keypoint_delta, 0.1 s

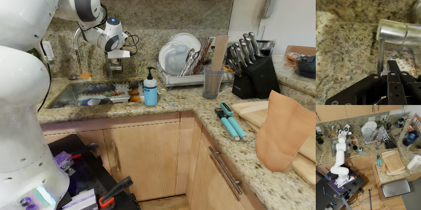R -294 231 1167, -17 72 67, -97 -1 -23, 0. Camera 515, 0 46 89, 100 1 0

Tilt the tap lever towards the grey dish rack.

R520505512499495505499495504
